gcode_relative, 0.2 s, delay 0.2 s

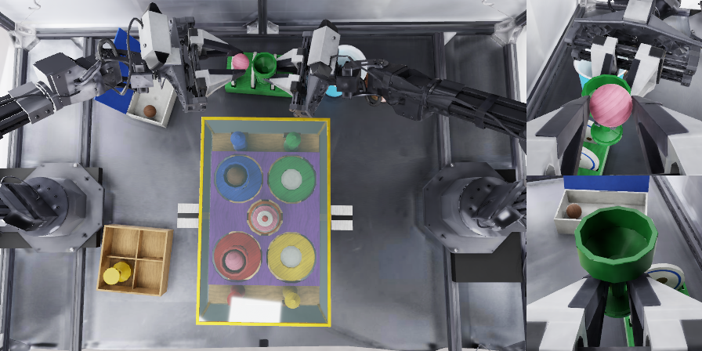R 259 -8 184, 17 92 -35, 98 -18 0, 11. L 249 43 257, 16 -95 -26, -99 -17 2, 28. Camera -2 -7 865, 9 1 -100, 0 -100 -1

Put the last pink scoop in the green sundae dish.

T1 G91 G1 X0.0 Y0.0 Z0.0 A0.0 B0.0 C0.0 S0.0
T2 G91 G1 X2.9 Y-13.4 Z-4.7 A0.0 B0.0 C0.0 S17.4
